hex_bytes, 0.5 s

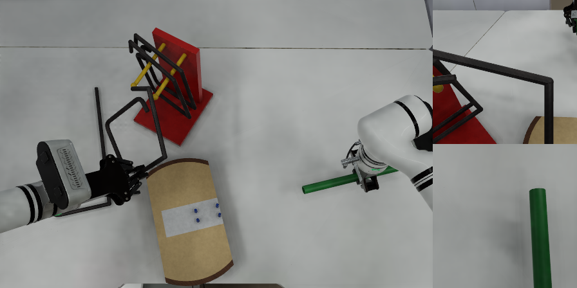R 312 803 223, 19 98 5, 24 0 -97, 18. L -138 706 201, 64 65 42, 40 19 -90, 8. Camera 864, 1 94 34, 100 -1 0

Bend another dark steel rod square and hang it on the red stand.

8027FD800800800800FFF87F6F38D693E9D1433FFF
